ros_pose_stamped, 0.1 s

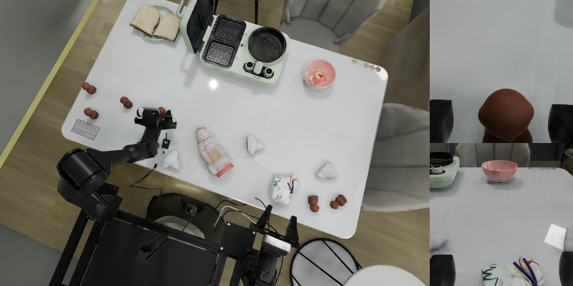R 187 -297 171, 98 -5 -18, -4 -100 5, 63. L 403 244 49, 80 23 -55, 24 -97 -5, 56. Camera 177 -74 944, 20 7 -98, 34 -94 0
right_pose: {position: {x: 0.1869, y: -0.2975, z: 0.1713}, orientation: {x: 0.767, y: -0.001, z: 0.641, w: 0.030}}
right_gripper: {position: 0.0633}
left_pose: {position: {x: 0.4029, y: 0.2438, z: 0.0485}, orientation: {x: -0.875, y: -0.097, z: -0.469, w: 0.078}}
left_gripper: {position: 0.0556}

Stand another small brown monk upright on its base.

right_pose: {position: {x: 0.2081, y: -0.3344, z: 0.1685}, orientation: {x: 0.813, y: -0.068, z: 0.573, w: 0.077}}
right_gripper: {position: 0.0619}
left_pose: {position: {x: 0.3638, y: 0.2325, z: 0.0903}, orientation: {x: -0.879, y: -0.090, z: -0.465, w: 0.058}}
left_gripper: {position: 0.0563}
